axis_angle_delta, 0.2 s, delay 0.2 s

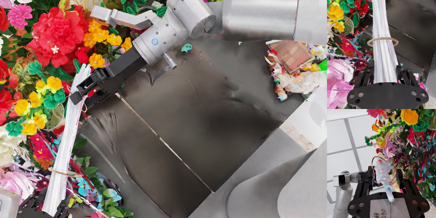R 420 158 230, 17 95 -25, -13 -23 -96, 42. L 327 326 206, 27 -73 -62, -88 -46 16, 36. Camera 162 208 962, 18 -18 -97, -71 -71 0

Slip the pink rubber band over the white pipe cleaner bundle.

right position: -0.4 0.5 0.0; rotation: -0.18 -0.25 0.95 0.2; gripper: 3.7
left rotation: 0.68 0.38 -0.62 0.1; gripper: 0.0
